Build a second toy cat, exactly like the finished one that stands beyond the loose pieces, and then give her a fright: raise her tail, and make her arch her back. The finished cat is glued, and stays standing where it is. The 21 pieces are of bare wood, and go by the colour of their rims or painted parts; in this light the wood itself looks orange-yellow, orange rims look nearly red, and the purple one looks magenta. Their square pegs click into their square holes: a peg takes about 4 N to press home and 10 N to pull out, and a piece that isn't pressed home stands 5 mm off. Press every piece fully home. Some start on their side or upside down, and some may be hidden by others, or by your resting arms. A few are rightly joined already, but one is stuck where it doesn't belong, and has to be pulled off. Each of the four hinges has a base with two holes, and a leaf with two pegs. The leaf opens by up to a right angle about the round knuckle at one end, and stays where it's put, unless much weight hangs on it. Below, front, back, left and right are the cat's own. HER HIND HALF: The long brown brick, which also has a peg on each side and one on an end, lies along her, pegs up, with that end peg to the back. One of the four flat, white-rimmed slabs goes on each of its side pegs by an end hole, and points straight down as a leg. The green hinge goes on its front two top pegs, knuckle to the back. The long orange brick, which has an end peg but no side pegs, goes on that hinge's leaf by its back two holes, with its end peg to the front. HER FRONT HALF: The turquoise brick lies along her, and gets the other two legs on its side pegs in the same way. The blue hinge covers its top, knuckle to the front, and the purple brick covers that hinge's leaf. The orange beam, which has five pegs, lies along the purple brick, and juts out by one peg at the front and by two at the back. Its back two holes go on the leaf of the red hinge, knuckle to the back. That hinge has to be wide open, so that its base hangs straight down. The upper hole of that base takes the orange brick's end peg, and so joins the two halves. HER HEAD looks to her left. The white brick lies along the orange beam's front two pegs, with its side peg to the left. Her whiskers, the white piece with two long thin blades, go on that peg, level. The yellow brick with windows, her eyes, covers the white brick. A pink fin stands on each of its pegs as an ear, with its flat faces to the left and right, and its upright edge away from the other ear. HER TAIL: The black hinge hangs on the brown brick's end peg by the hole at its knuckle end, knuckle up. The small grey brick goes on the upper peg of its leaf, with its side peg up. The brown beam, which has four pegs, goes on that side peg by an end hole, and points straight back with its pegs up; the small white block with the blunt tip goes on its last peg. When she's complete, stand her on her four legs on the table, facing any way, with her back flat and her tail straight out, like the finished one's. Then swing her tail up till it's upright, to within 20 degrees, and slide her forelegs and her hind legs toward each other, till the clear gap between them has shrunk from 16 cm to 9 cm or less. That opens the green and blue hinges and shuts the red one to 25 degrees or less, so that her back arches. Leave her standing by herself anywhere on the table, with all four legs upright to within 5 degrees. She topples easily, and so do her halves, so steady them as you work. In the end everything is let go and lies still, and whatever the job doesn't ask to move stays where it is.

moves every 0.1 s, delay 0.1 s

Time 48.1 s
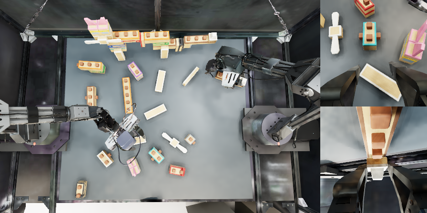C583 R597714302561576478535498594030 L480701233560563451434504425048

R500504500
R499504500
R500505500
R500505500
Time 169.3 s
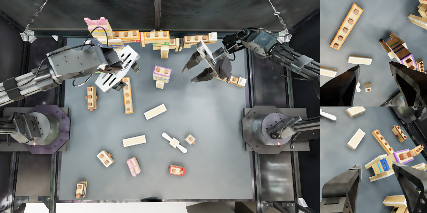C583 R523678296424548456435447554048 L480666295516598507569483570048

L477509491507513502500
L472513490508517503500
L477523494507520506500
L486532498506519508500
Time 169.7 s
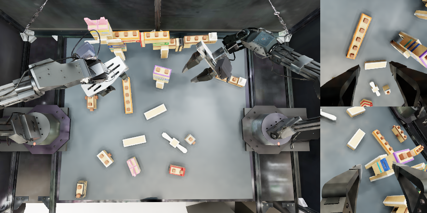C583 R523678296424548456435447554048 L469669290516598514583479551048

L497540504504517510500
L505544506503516511500
L507540506503513510500
L507540505502512510500
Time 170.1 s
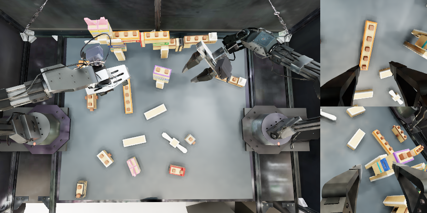C583 R523678296424548456435447554048 L468681291510598516594486532048

L506540505501512511500
L505535505501511509500
L505529504501509507500
L505524504501508505500
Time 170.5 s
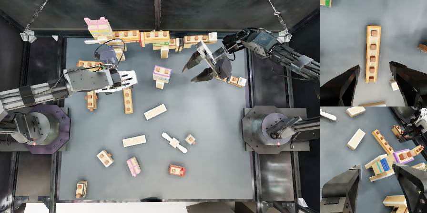C583 R523678296424548456435447554048 L470693292501599515598496520048

L504521503501507504500
L504517503501505504500
L503512502501503503500
L503510502500502502500
